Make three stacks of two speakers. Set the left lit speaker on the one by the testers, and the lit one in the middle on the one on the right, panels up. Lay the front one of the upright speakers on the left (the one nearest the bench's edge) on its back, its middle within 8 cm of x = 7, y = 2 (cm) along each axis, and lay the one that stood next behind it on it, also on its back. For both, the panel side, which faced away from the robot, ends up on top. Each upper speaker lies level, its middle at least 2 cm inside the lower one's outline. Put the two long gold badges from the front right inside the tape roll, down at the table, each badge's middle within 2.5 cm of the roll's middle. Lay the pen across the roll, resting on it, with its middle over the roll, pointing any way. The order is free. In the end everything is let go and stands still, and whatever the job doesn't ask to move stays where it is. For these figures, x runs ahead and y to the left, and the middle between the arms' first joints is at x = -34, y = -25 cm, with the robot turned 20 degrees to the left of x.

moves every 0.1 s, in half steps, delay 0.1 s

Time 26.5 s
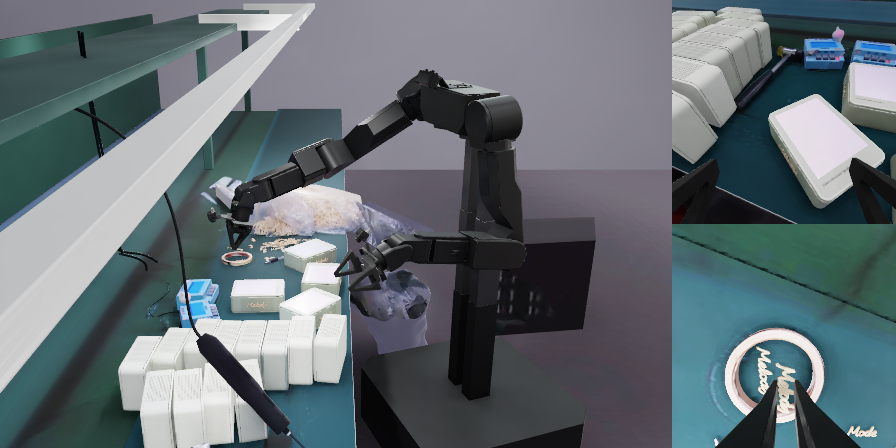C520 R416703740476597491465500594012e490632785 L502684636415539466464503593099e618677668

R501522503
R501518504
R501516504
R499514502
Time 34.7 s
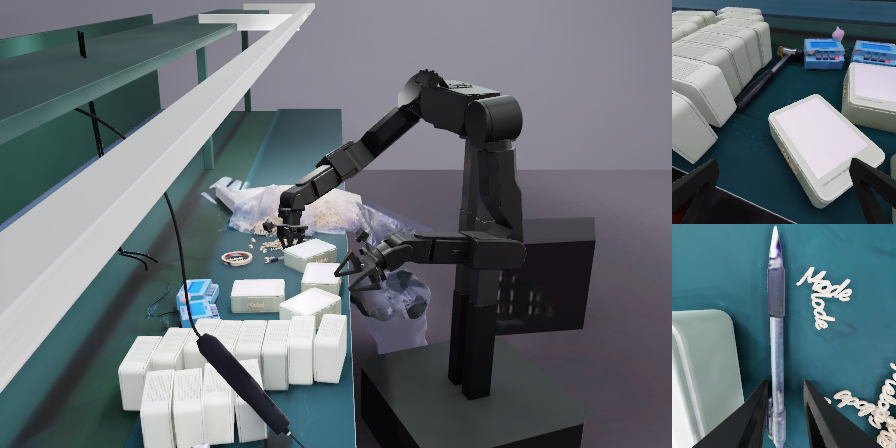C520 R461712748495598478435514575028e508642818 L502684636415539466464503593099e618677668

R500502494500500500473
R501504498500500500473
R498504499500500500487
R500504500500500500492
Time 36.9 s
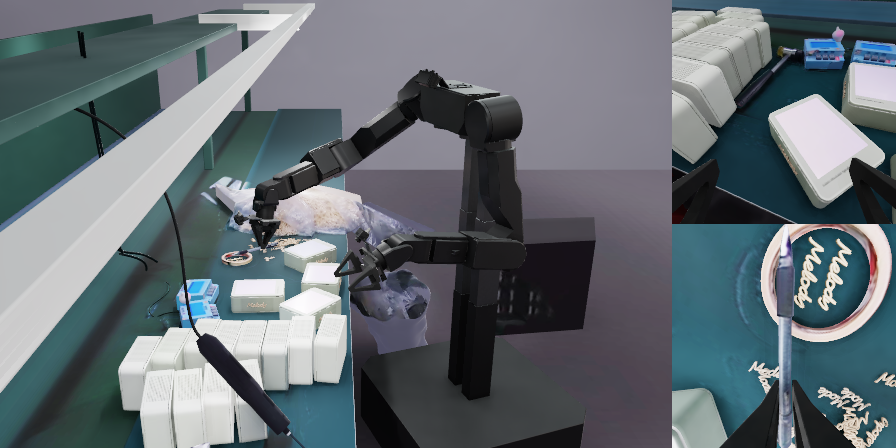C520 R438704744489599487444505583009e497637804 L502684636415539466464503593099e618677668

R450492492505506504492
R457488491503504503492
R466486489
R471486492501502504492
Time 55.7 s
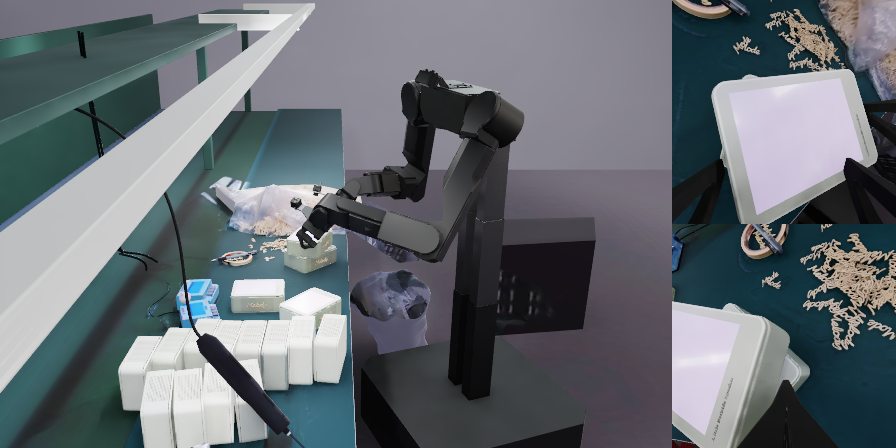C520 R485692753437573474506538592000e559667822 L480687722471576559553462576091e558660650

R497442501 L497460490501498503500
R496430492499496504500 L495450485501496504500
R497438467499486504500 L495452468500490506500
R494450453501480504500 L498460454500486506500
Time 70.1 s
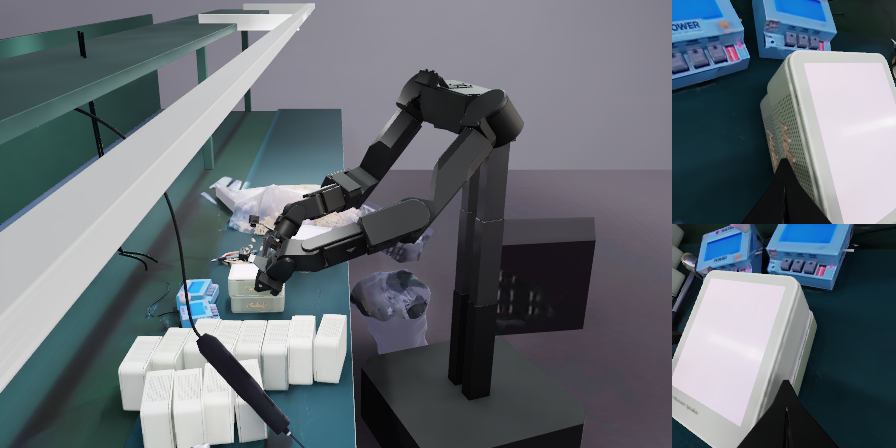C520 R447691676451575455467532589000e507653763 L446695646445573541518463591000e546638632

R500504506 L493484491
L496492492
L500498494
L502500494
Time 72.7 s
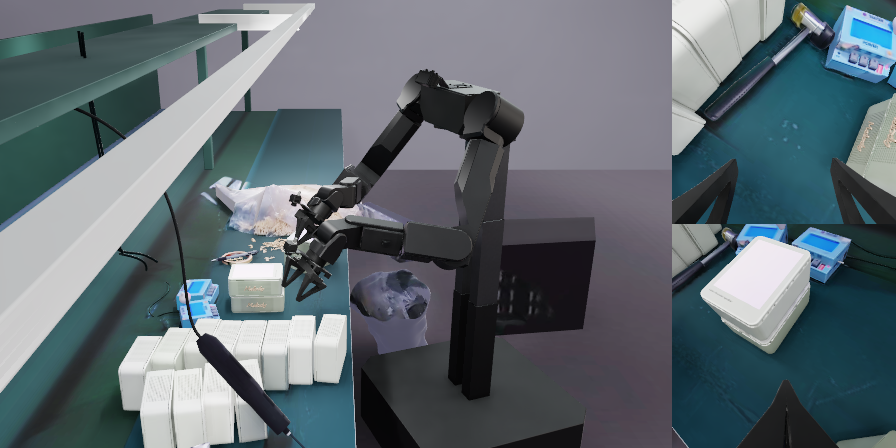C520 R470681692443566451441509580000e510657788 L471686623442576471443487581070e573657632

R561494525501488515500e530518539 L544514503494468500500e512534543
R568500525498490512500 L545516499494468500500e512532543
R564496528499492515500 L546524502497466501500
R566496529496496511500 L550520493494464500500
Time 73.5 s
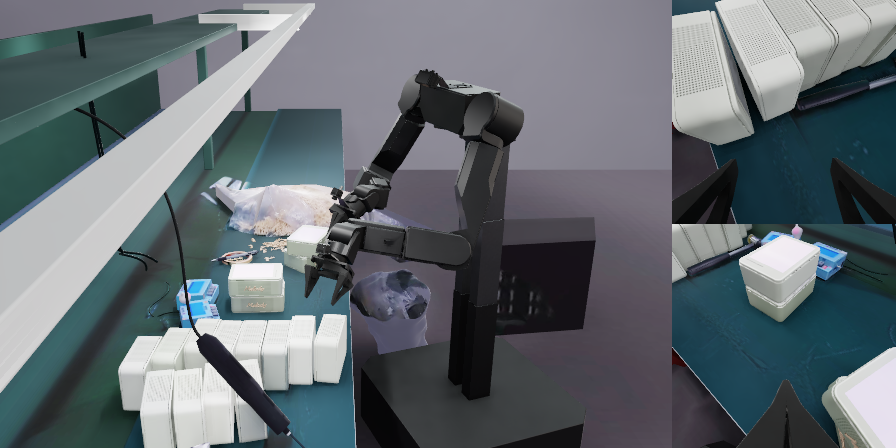C520 R494679704435553445436499577000e523663803 L489686613466568435409495542070e574664641

R561500525493502506500e554520526 L543532494496470494500
R543498516496500505500e543516518 L532530499499478496500e501526549
R533500514495500502500 L525526496501484496500e503528555
R523494513493502506500 L525532501505484498500
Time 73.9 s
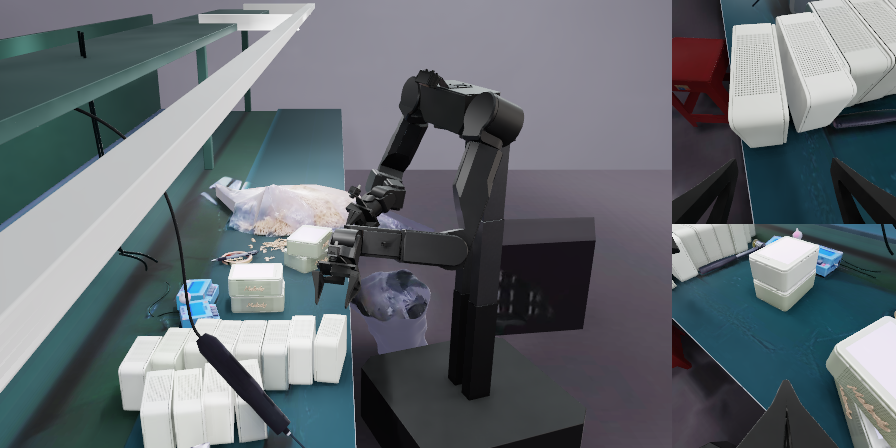C520 R504679709432548444437500577000e532666807 L496687609480564426403498525070e573665644

R525496513 L527530497499486496500
R523500506499500502500 L522524497501490496500
R517496506 L514522503503494497500e503516539
R514498507499500504500 L508520503e501518545
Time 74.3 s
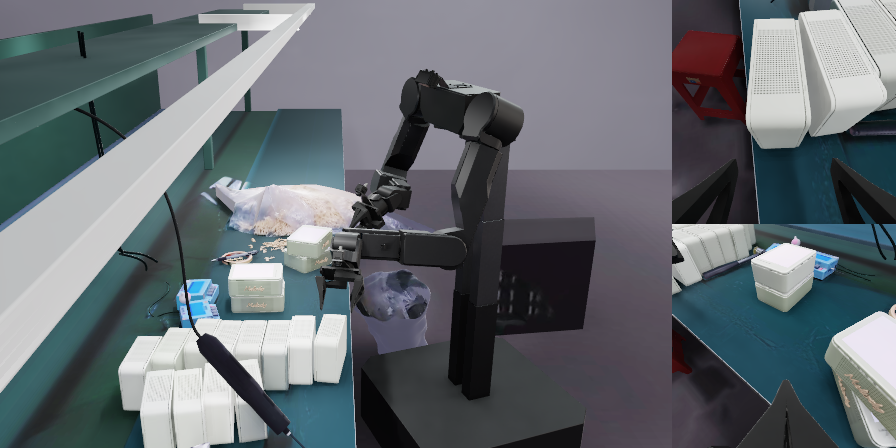C520 R508678711430545444438500578000e536667809 L499688606485562423402499518070e573667648

R515498506 L511530510507494498500
R517500506497500503500 L512528507504496495500
R515498506 L512526502503496497500
R511502504 L509522505e503510527
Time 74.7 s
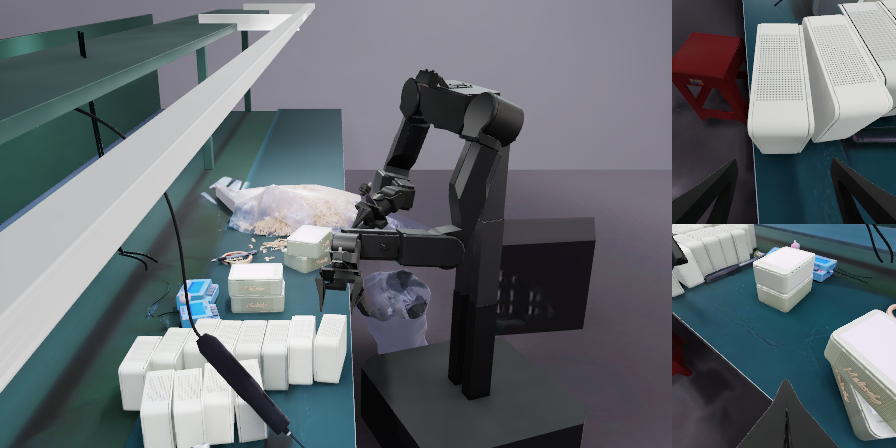C520 R511678713429543444438501578000e538668811 L499689604487562422401499515070e572668652

R504498501 L507520511505498498500e503510527
L506520517505498498500
L507520515
L509518512
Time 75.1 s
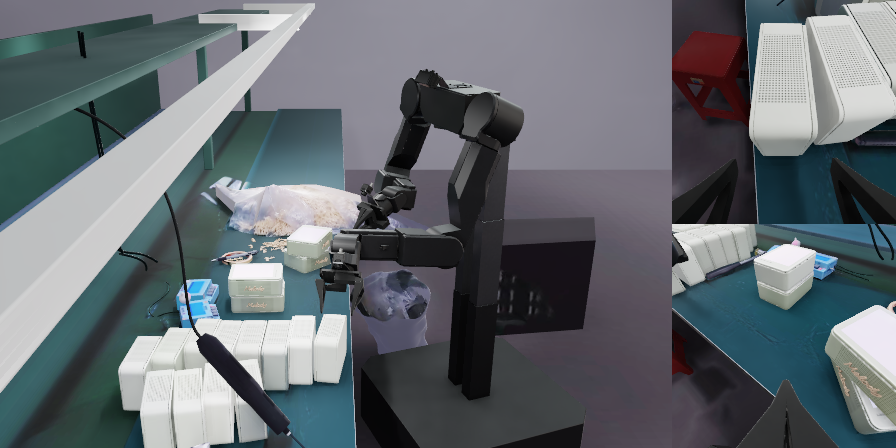C520 R512679713430543444438501578000e539668811 L499689604488562423401498514070e572669654

L509518512
L507516511
L504510508
L501504503
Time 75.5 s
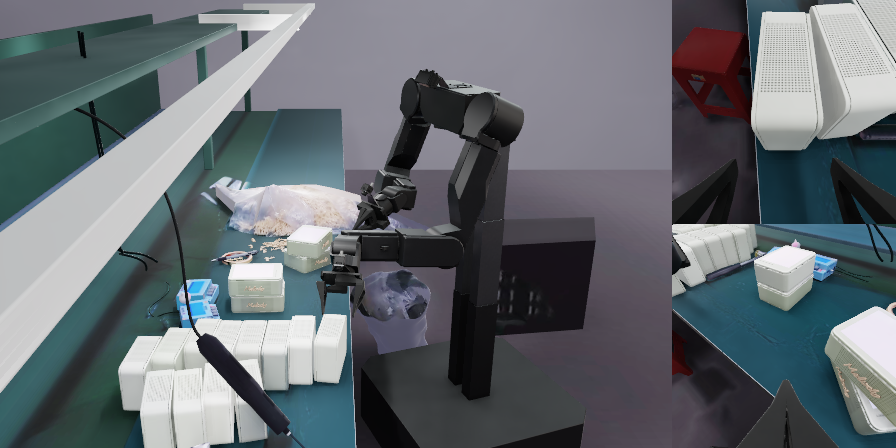C520 R512678713429543443438501578000e539668811 L500691605489563424401499514070e573670655

hold
hold
L499502491
L496504482
L495502468
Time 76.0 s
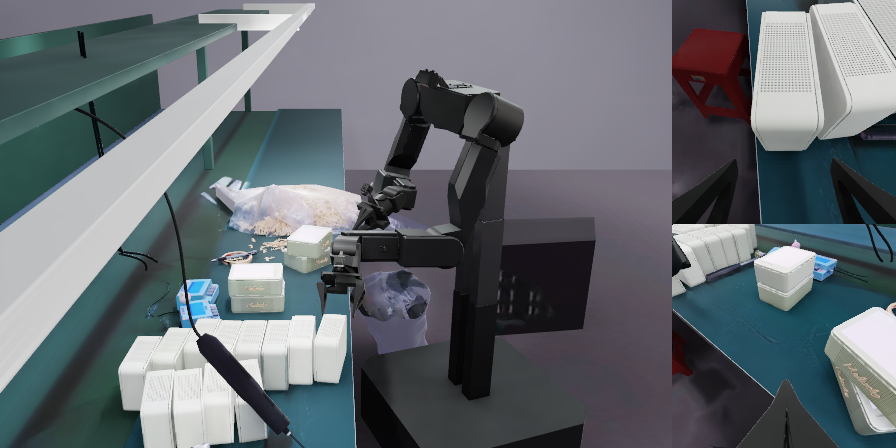C520 R512678713429543443438501578000e539668811 L500692604489563423401500514070e573670655

L495496462
L493488461
L492480457
L494480457
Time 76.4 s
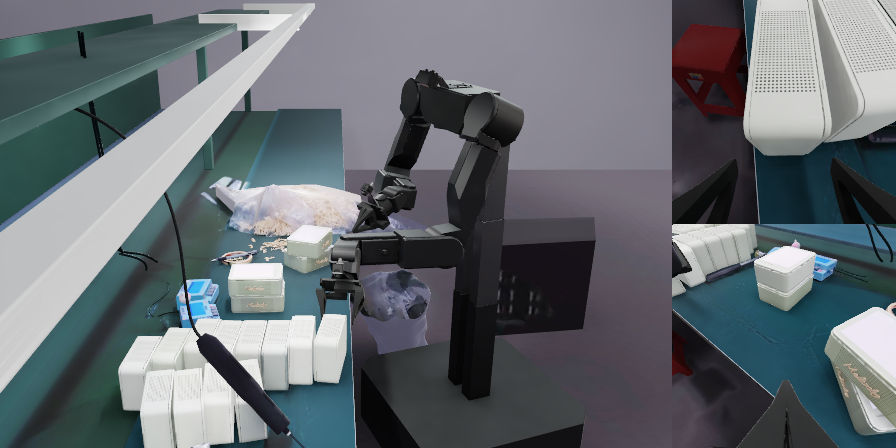C520 R512678713429543443438501578000e539668811 L499695602489565425401500515070e572669655

L495482460
L496484464
L496482464
L497482467
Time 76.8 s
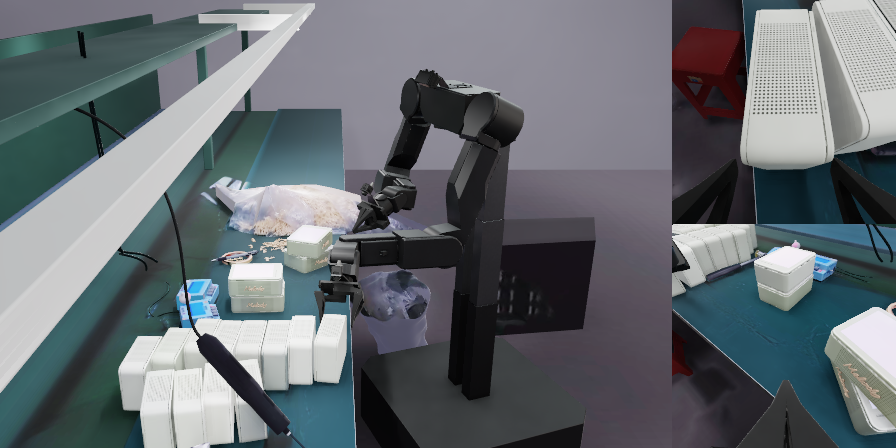C520 R512678713429542443438501578000e539668811 L499695598489565424401500515070e572668653

L496480469
L497482473
L496482475
L497482478
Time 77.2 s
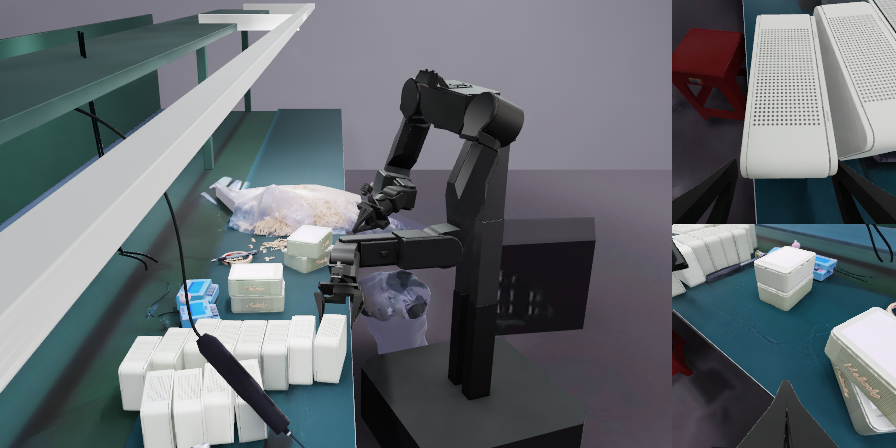C520 R512678713429542443438501578000e539668811 L499695597489565424401501515070e571668652

L497482478497500503460
L497482478497500503460
L499480478497498503460
L499482480497498501460
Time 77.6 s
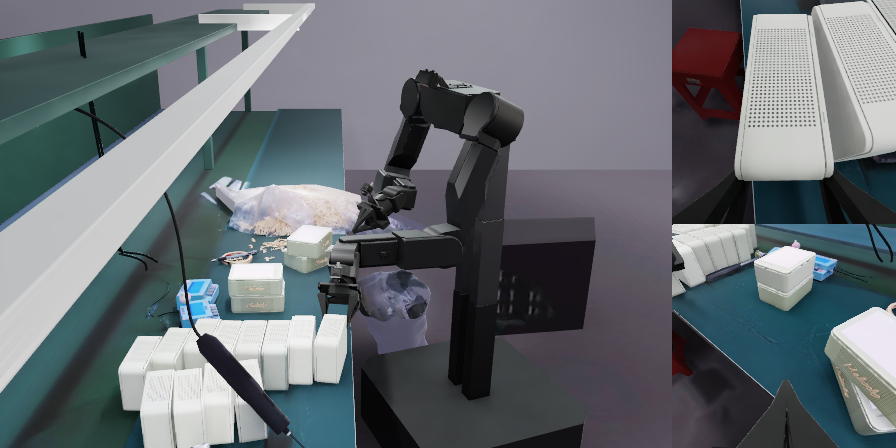C520 R512678713429542443438501578000e539668811 L499695596489565425401501515051e571668652

L495482485497500503460
L494486493499500504460
L496492499
L496492501
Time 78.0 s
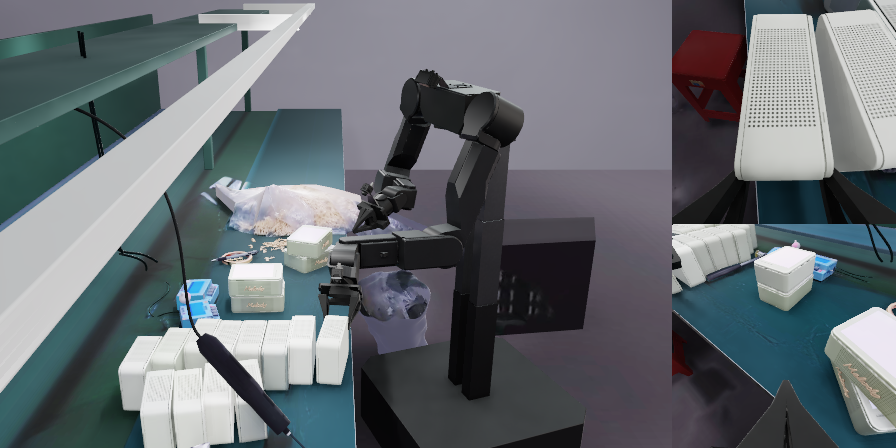C520 R512678713429542443438501578000e539668811 L499694594490565424401501514051e571667650

L496492499
L496492499
L498496499
hold
hold
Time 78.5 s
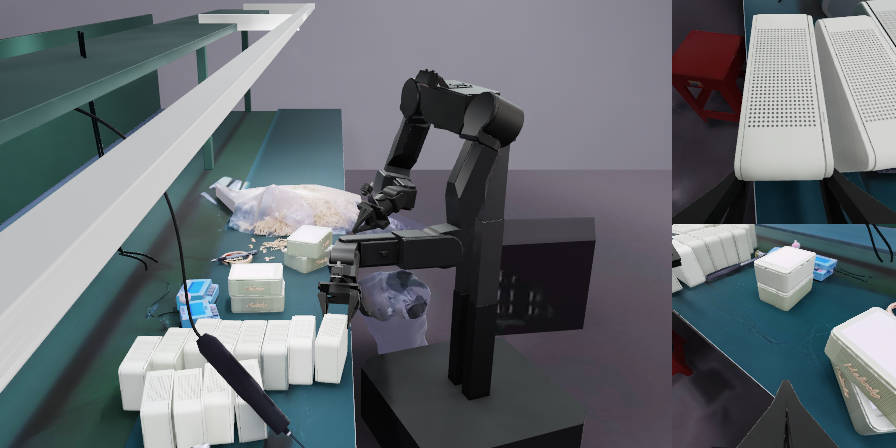C520 R512678713429542443438501578000e539668811 L499693594489564424401500514051e571667650

hold
L505490504
L512478509
L522466516497502503490
L528468527500506506490
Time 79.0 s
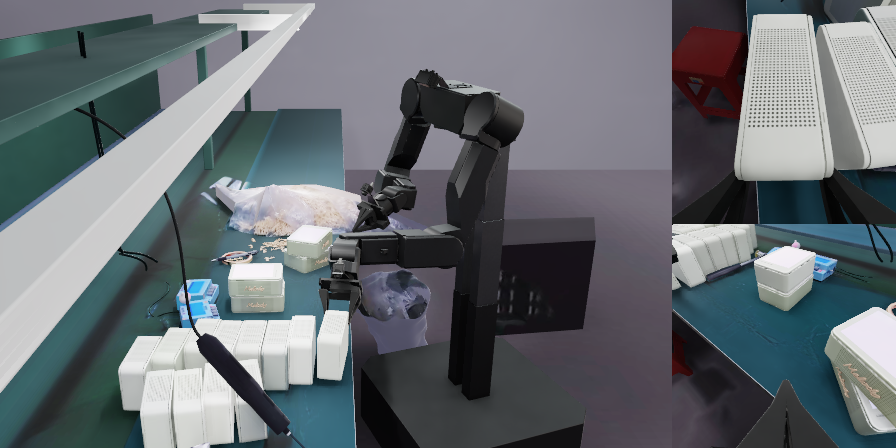C520 R512678713429542443438501578000e539668811 L499689595489566425401498513051e572667650

L540480549506510513490
L544486561508510520490
L544486567511510528490
L540488572514512531490
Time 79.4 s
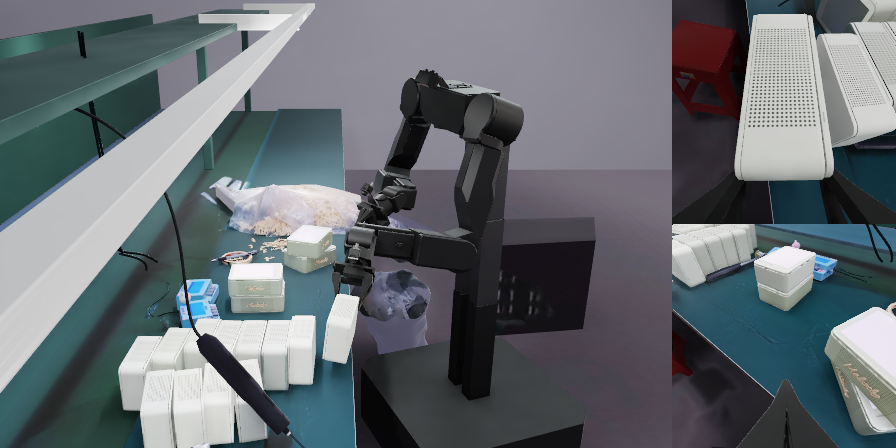C520 R512678713429542443438501578000e539668811 L506684602477566429403486518051e582671651

L531490554510508521490
L533494557512508519490
L530494570516510527490
L529496562513508522490e549522565
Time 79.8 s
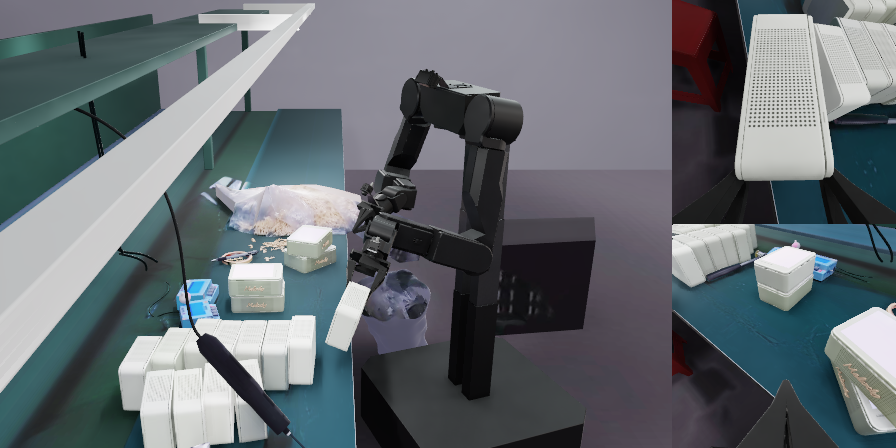C520 R512678713429542443438501578000e539668811 L511680611461565435408468523051e593675656

L538504565516506521490
L537498567518508526490
L531494556512506519490
L529506553512504519490
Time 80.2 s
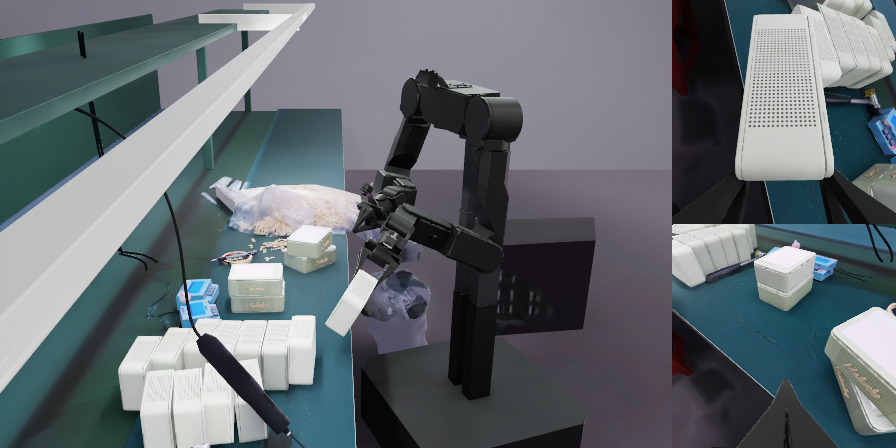C520 R512678713429542443438501578000e539668811 L517678622447563443416451525051e603678667

L518510562517510530490
L516516572520510533490
L519532564522508527490e571496575
L505538557522508527490e560492556
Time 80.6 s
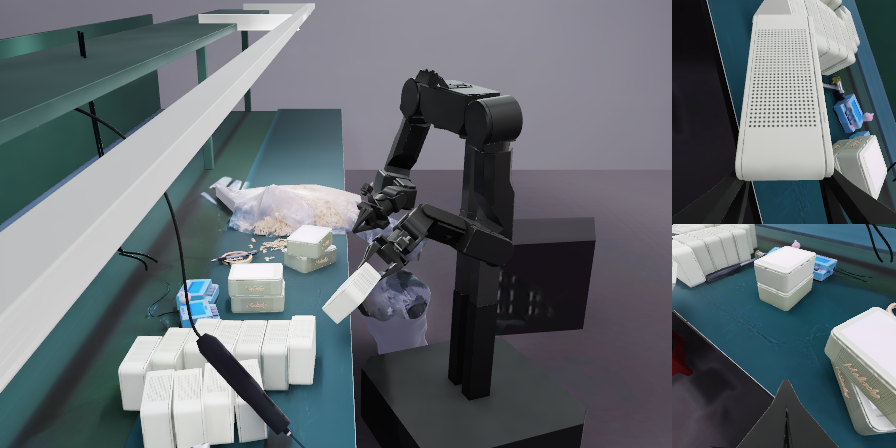C520 R512678713429542443438501578000e539668811 L518679632430554454431432525051e614679680

L498534552517510530490
L500544551520508527490
L502560558523510523490
L502564558523510523490e554486515
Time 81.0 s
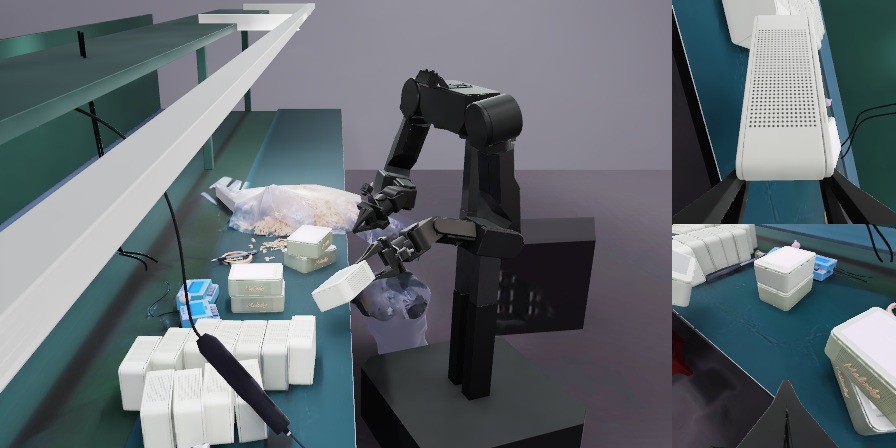C520 R512678713429542443438501578000e539668811 L514680641414537465454414522051e623678688

L500562558521510523490e549486499
L499562561516516521490
L497560561521514523490
L497562561521512523490e521494489
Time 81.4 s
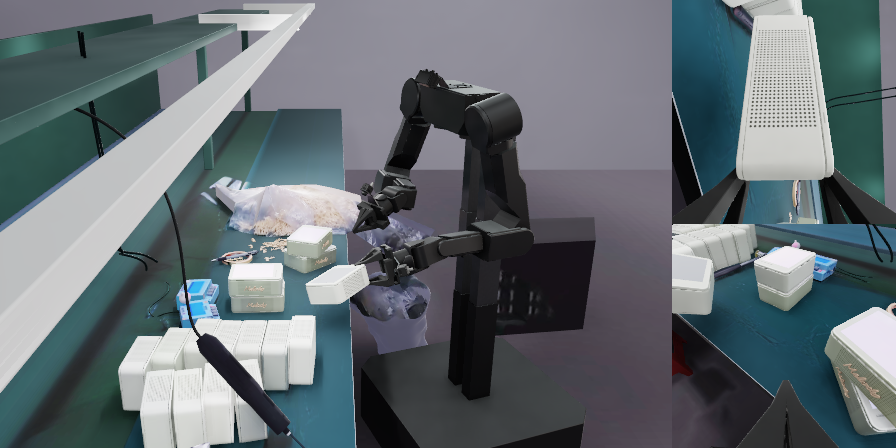C520 R512678713429542443438501578000e539668811 L512685650405519476477404514051e630676689

L496564563520512522490e514496480
L499568561513516516490
L502572548516510510490
L503570537511508504490
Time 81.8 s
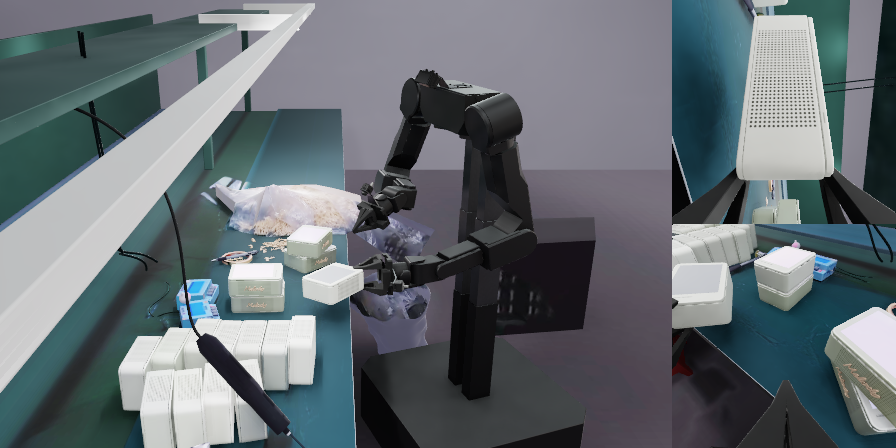C520 R512678713429542443438501578000e539668811 L511692658401502483497400505051e631676686

L498558529508506501490e492502476
L494538521506504500490e493502472
L496528518501508498490
L500526513
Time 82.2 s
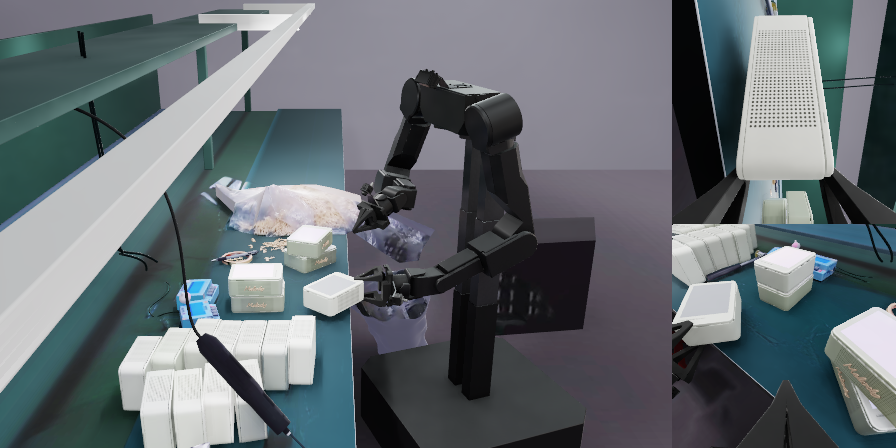C520 R512678713429542443438501578000e539668811 L511700661401500485499400501051e630676683

L499526515
L499524515
L499522515e495500483
L499522515e495500479
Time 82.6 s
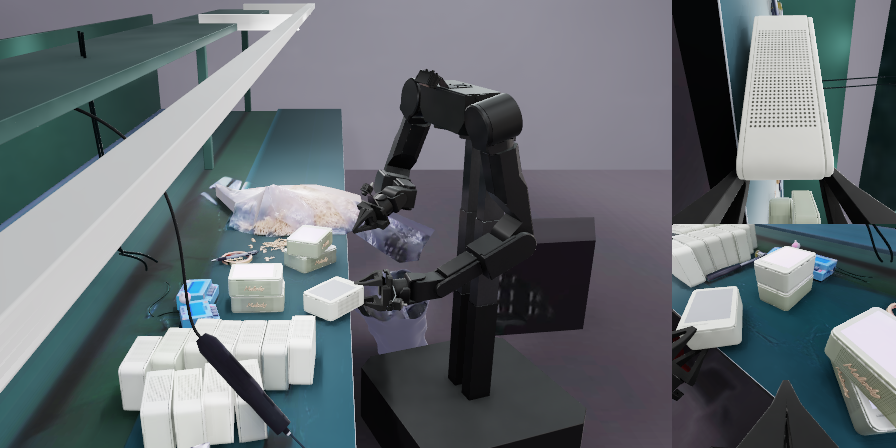C520 R512678713429542443438501578000e539668811 L511703661401501485499400501051e629676682

L499522515
L500518513
L500510513
L500506513
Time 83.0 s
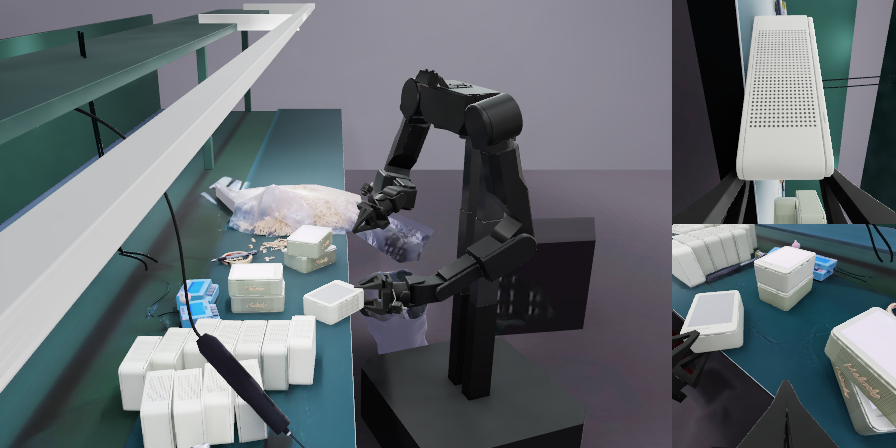C520 R512678713429542443438501578000e539668811 L511706661401501485499400501051e628676679

L498504512
L498504512
L500504513
L500506511
L499504508
L500504506
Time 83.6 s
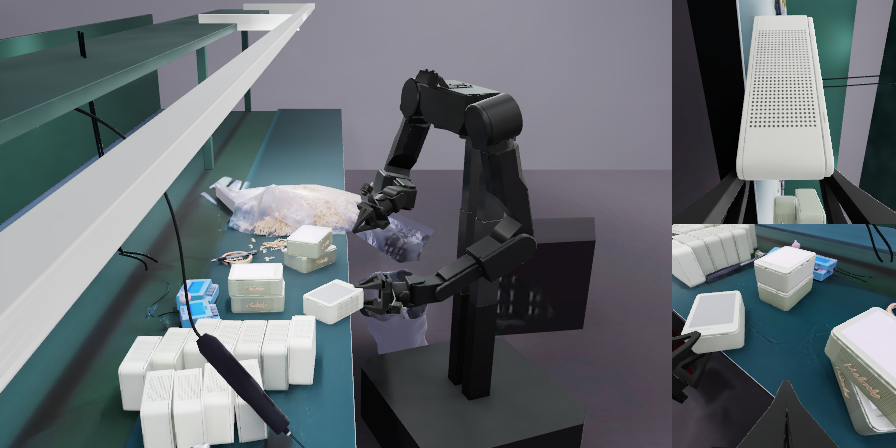C520 R512678713429542443438501578000e539668811 L511706662401501486499400501051e628676679

L500504506
L500504506501500498522
L501504504500500500522
L501502503500500500520
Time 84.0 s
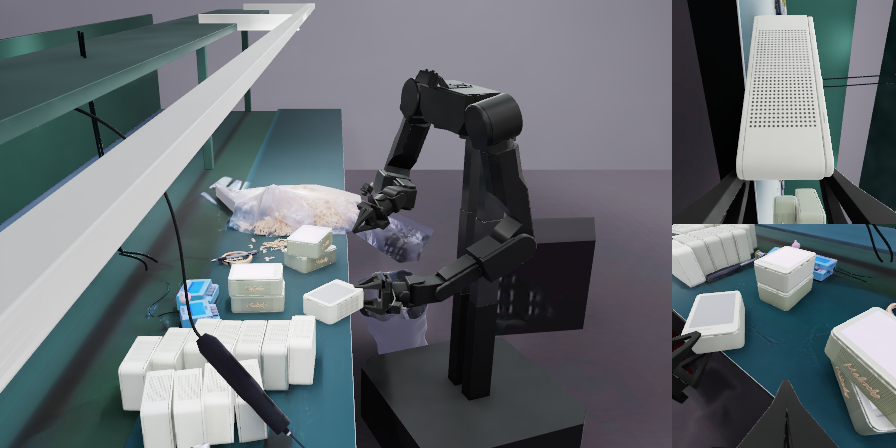C520 R512678713429542443438501578000e539668811 L511706662401500486500400501059e628676679

L502504501
L503504499
L503504499
L502504501
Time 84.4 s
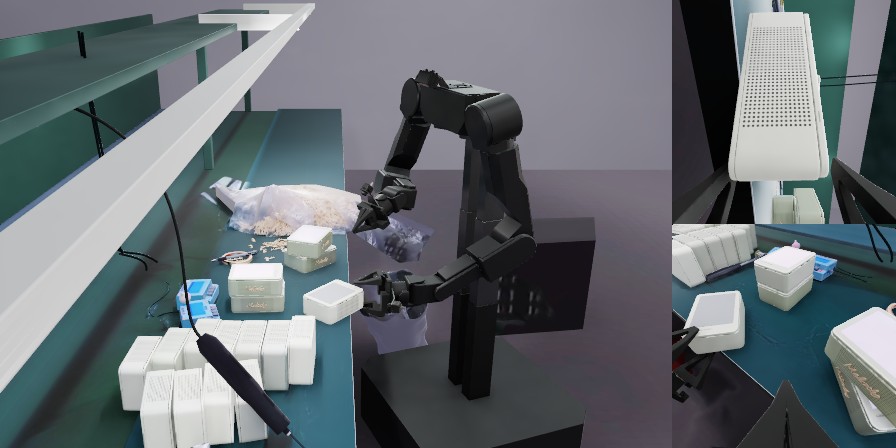C520 R512678713429542443438501578000e539668811 L510705662401500486500400501071e629676679

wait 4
L519500505
L536500507
L555504507499500496500
L564504504498500493500
L554492488495496490500
L540484472491494484500
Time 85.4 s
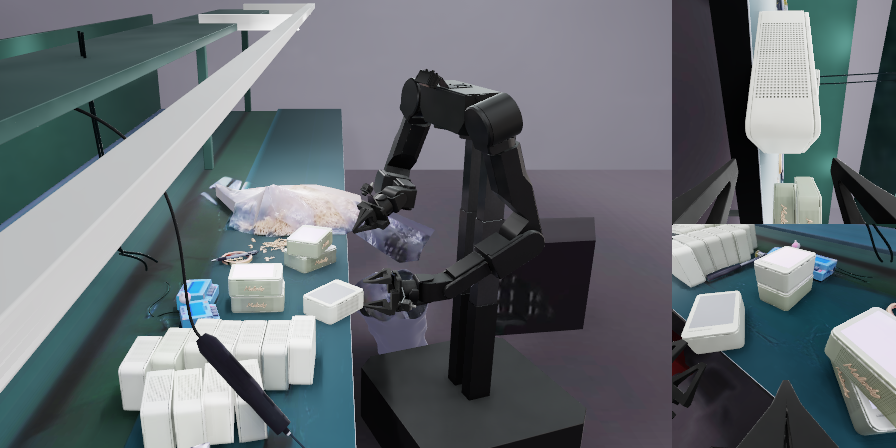C520 R512678713429542443438501578000e539668811 L519706665401503486497400500071e635674681

L520468456484490479500
L507460447482490474500
L495450445482490474500
L491444443482488474500
